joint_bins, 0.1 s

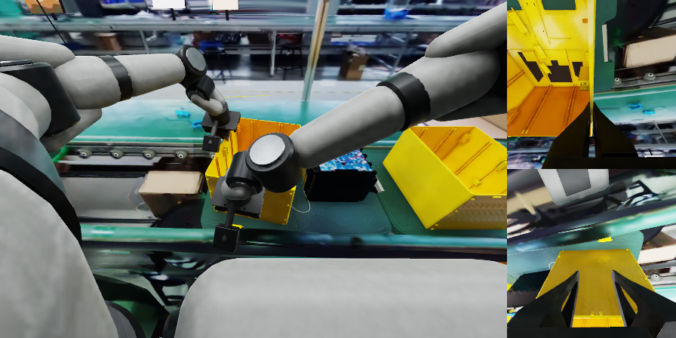R joints -90 18 -96 -125 -21 28 -69, 321 85 134, 25 -7 -96, 22 97 -2, 52. L joints -72 38 -64 -77 -67 -59 -34, 571 148 157, 29 -7 -95, 21 98 0, 3. Torso joints 536. Base. Camera 61 61 537, 70 0 -72, 0 -100 0

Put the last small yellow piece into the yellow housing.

132 121 121 137 121 123 133 149 128 128 128 128 128 128 128 0 128 128 128 128
